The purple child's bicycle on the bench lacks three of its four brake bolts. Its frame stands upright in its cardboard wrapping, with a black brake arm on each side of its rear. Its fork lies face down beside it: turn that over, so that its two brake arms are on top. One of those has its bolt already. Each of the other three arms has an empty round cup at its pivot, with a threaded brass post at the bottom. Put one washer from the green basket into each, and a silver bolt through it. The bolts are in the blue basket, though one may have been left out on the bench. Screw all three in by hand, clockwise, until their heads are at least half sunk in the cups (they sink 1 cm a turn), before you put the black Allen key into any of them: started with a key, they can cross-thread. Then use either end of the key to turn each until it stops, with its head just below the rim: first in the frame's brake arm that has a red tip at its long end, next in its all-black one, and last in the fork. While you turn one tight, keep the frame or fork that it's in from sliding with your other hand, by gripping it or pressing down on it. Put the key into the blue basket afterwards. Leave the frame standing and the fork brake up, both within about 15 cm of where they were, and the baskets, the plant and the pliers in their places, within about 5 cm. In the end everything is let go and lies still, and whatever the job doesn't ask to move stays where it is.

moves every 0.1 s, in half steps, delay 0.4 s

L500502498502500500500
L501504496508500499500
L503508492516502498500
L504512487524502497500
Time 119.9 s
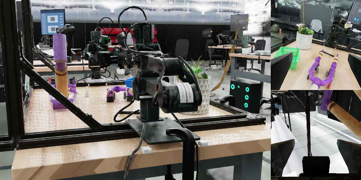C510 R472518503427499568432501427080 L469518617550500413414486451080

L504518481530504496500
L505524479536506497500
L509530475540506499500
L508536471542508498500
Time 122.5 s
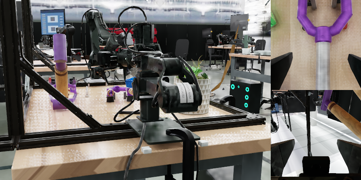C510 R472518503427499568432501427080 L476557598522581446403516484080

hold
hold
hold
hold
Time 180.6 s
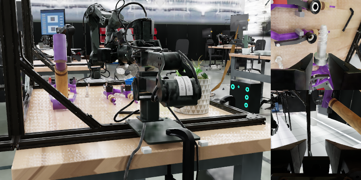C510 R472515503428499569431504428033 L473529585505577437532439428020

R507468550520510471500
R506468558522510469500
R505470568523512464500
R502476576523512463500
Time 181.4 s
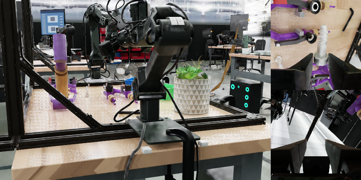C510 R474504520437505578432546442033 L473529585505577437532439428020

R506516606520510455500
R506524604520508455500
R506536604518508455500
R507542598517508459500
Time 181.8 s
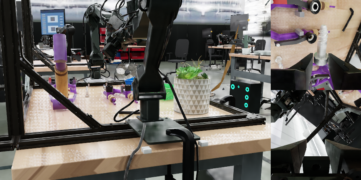C510 R475503539445512583446571454033 L473529585505577437532439428020

R509548592515506460500
R509550582513504462500
R510552575511504464500
R509550563510504470500
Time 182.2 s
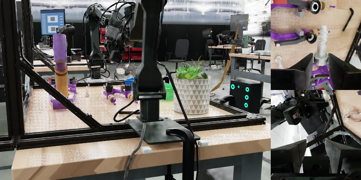C510 R476509559453516587470589467033 L473529585505577437532439428020

R507546553507504475500
R506540542505504479500
R504530530504502485500
R504518518503500492500
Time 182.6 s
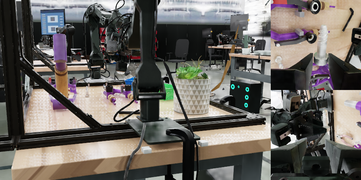C510 R478520576461521590495597476033 L473529585505577437532439428020

R501508508
hold
hold
hold
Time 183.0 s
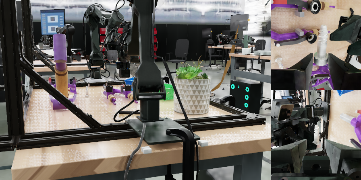C510 R479526581464522591505597478033 L473529585505577437532439428020

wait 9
L508498487
L520494457
L523494450
L514496472
L505498493
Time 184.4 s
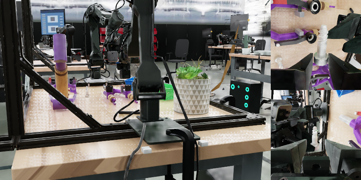C510 R479527582464522591506597478033 L473529584505577437532439428020

hold
hold
hold
hold
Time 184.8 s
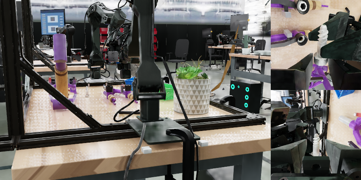C510 R479527582465522591506597478033 L476528577504577437532439427020

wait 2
R500500500500500500468
R500500500500500500468
R500500500500500500480
R502498500500500500490
R502498500500500500490
R502498500500500500490
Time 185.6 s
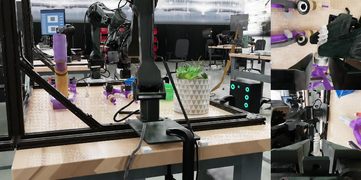C510 R479527582465522591506597478016 L476528578504577437532439427020

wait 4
L498500500500500500514
L498502500500500500513
L500502500500500500511
hold
hold
hold
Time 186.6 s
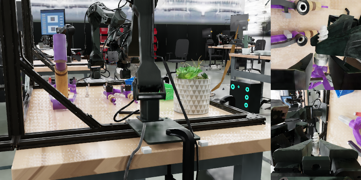C510 R479527582464523591506597478011 L476528578504577437532439427025

hold
L498486514516500500500
L498472529532498500500
L505464524538496499500
L510472511536498501500
L511474509534498501500
L511472507532498500500
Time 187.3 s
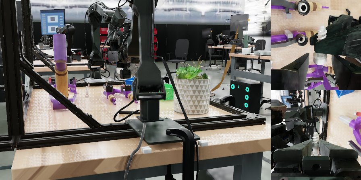C510 R479527582464523591506597478011 L476526579505581442532444424031

L513472506532498500500
L513472506532498500500
L507484505520498499500
L502496502508500501500
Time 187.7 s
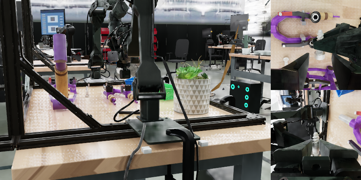C510 R479527582464523590506597478011 L478520582506593464534464413031

hold
hold
hold
hold
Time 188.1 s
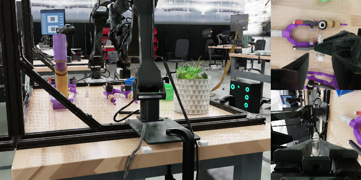C510 R479527582464523590506597478011 L481515583507598481534480408031

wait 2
R500500500483510541490 L498500500497462508500
R500500500467518581490 L498498500492424515500
R500500500458520605490 L500500500491404519500
R500500500458520603490 L500500500493404521500
R502502502456520603490 L500500500493406521500
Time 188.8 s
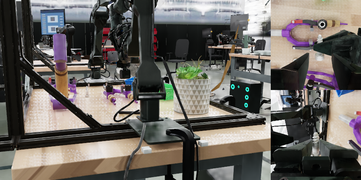C510 R479527582464523590503597477012 L480516582506598481537480409031

R500502500456522603490 L500500500493404521500
R500500500458522603490 L500502500493406519500
R500502500458522603490 L500500500491404519500
R500502500474512562490 L500502500496442513500
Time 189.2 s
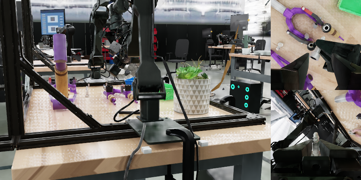C510 R479527582464523590432560458012 L480516583507598482589486458031

R500502500491504521490 L500500500499480504500
hold
hold
hold
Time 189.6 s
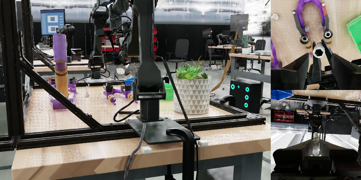C510 R480527582463523590407501462012 L479516583508598482599494511031

hold
hold
hold
L502508500
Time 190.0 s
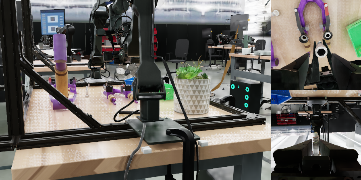C510 R480527582464523590407497463012 L479516583508598482599495514031

L504522497
L506526497
L502516500
L500504500
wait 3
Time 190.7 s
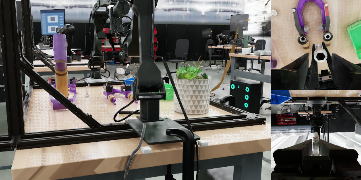C510 R480527582464524590407497463012 L480519582508598482599495515031

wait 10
L500500500500498502469
L500500500500498500469
L500500500500500500481
L498500500500500500481
L500500500500500500481
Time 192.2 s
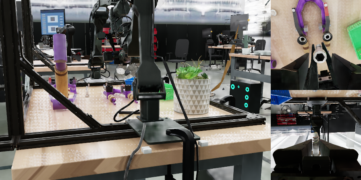C510 R480528582464524590407497463012 L480520582508598482599495515026

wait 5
R500500500500500500522
R502502500500500500522
R500500500500500500518
hold
hold
hold
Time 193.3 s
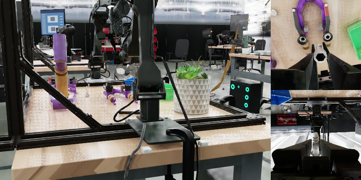C510 R480528582464524590407497463029 L480520582508598482599495515020

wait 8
L488470528
L477442556
L484436543485500494490
L495444511470500488490
L502470498479500491490
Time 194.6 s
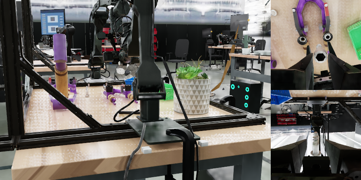C510 R480528582464523590407497463032 L479519583508598482599495515020

L500492498494500497490
hold
hold
hold
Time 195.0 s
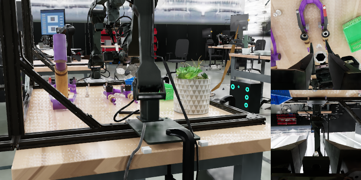C510 R480528582464523590407497463032 L477508589512595471598492516020

L491506491500504500490
L463526467502512498490
L423548438501522494490
L384568421501530492490
L356580425501534492490
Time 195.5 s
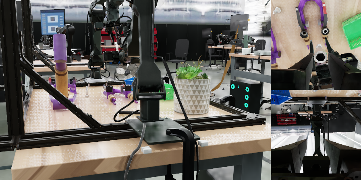C510 R480528582464523590407497463032 L477507589513595470598492516020

L340584439501536492490
L345576457499534492490
L370562477499528492490
L418538491497516494490
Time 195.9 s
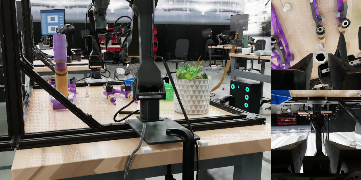C510 R480528582464523590407497463032 L459518577511594469599487499020

L465516497498506498490
L496502499
hold
hold
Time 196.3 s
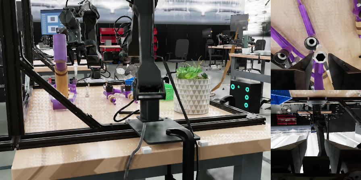C510 R480528582464523590407497463032 L431532570510594466596482477020

hold
hold
L498504498502500500490
L499508496
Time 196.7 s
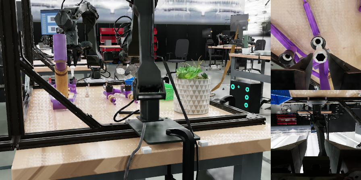C510 R480528582464523590407497463032 L429533570510593465595482477020

L499508494504500499490
L501510496
L501508496504498497490
L501510496
L499510494504498497490
L501508496
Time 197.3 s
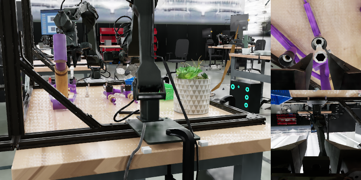C510 R480528582464523590407497463032 L429534569510594467595482476020

L499506496
L501508496
L501508496
L501510496
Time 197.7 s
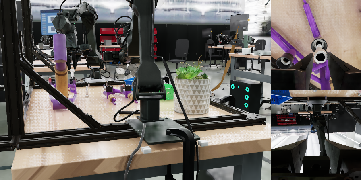C510 R480528582464523590407497463032 L429536568511595470595481476020

L501510496
L501510496
L501510496
L501510496
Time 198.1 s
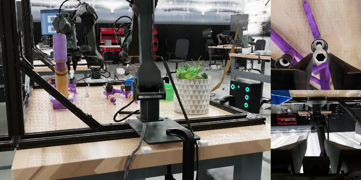C510 R480528582464523590407497463032 L429538568512595470595481477020

L501510496
L501510496
L501510496
L501510496500498502490
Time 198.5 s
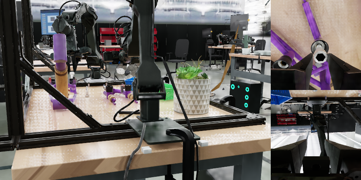C510 R480528582464523590407497463032 L429540567512595470595481477020

L501510496
L499510496
L501510496
L501510496
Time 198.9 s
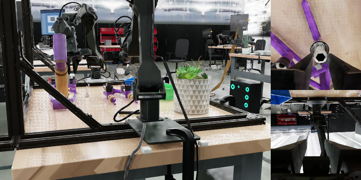C510 R480528582464523590407497463032 L430541567512595470595481477020

L501508496
L502508498
L501510496
L502508498
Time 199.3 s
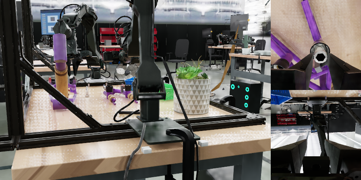C510 R480528582464523590407497463032 L430544566511595470596482478020

L500500500
hold
hold
hold
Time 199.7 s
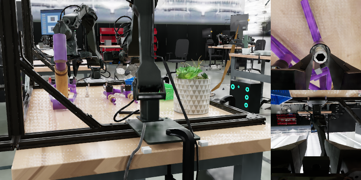C510 R480528582464523590407497463032 L430544565511595470596482478020

hold
R500500500517490459500 L500502500504544485507
R500500500533482419500 L500502500508588471500
R500500500542480395500 L500504500513610462500
R498498500544480395500 L500504500513608462500
R498500500542478397500 L502502498511608462500
R502500500543478399500 L500502500511608462500
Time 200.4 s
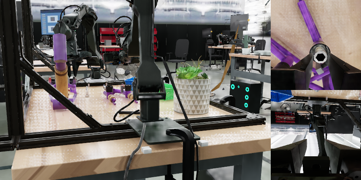C510 R480528582464524590410514460032 L430544565511595470589477461020

R502500502543480399500 L500502498511608462500
R500502500542480397500 L500504498511608462500
R500502500526488438500 L500502498511610462500
R500500500509496479500 L498502500513610462500
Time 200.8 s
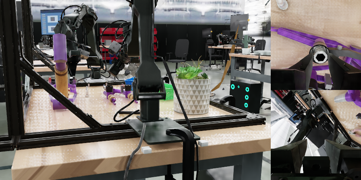C510 R479527582464523590454580461032 L431544565510595470529468410021

L500502500513610460500
L500502500511608462500
L498502500511608462500
L500504500511610462500
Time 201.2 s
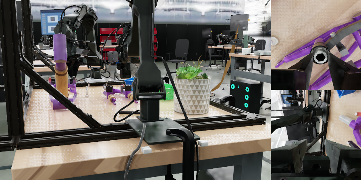C510 R479527582464522591506597479032 L431544564509595470443480420021

L500502500513610462500
L500502500513608462500
L500502500511608460500
L500502500511608462500
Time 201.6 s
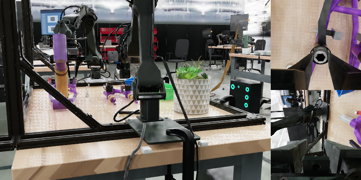C510 R479527582464522591506597478032 L431544563509595471404501472021

L500502500513610462500
L500502500511608462500
L500502500511608462500
L500502500511610462500
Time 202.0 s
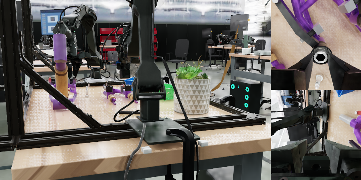C510 R479527582464522591506597478032 L430545563510595471415523547021

L500502500513610462500
L500502502513608462500
L500502500511608462500
L502502500511608462500
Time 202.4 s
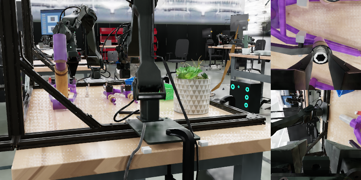C510 R479527582464522591506597478032 L429546563511595472478530593021

L500502500511610462500
L500500500511610462500
L502500500511610460500
L502502500511608460500
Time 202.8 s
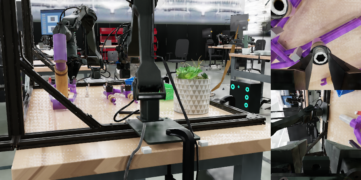C510 R479527582464522591506597478032 L429546564512595471555518582021

L500500500507564477500
L500500500503520494500
hold
hold
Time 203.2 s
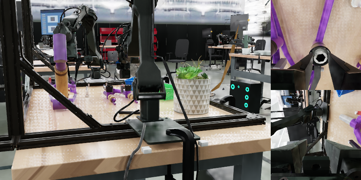C510 R479527582464522591506597478032 L430547565512595470599491511021

hold
hold
L500500500500500500514
L500500500500500500508
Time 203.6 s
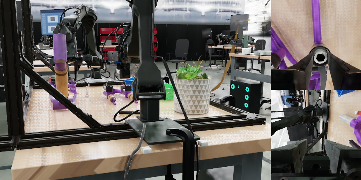C510 R479527582464522591506597478032 L430547565512595470599488501021

hold
hold
hold
hold
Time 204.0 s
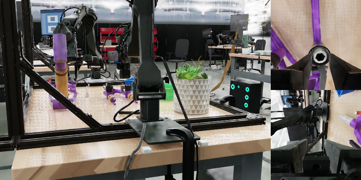C510 R479527582464522591506597478032 L430546565512595470599488502026

hold
L497476508
L494450517
L498414512
L503396506
L502428500494456515500
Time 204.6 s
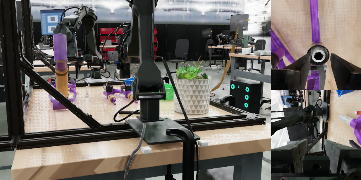C510 R479527582464522591506597478032 L430546565512595470599488501028

L502474500490414530500
L504502499489390538500
L502500500487390536500
L502498500487390536500
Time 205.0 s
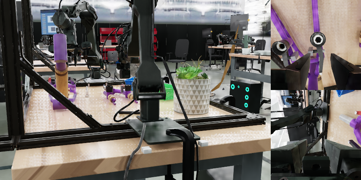C510 R479527582464522591506597478032 L429529567511595471599491508028

L502498500487390538500
L504498499489390538500
L502496500489392538500
L502496498487392538500
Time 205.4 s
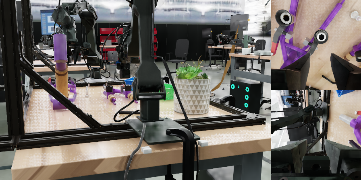C510 R479527582464522591506597478032 L428530566511595471571512569028

L502498500487390538500
L504498499489390538500
L502498500489392536500
L502498498489390536500
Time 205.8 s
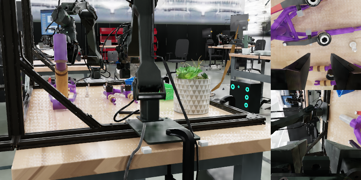C510 R479527582464522591506597478032 L428529565511595472499528596028

L502498500487390538500
L502498500487390538500
L504500499489390538500
L502496498487392538500
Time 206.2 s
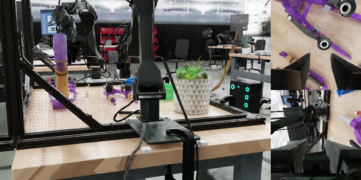C510 R479527582464522591506597478032 L429529564510596472428526564028

L502498500489392538500
L502500500489390538500
L502496500487390538500
L502498500489392538500
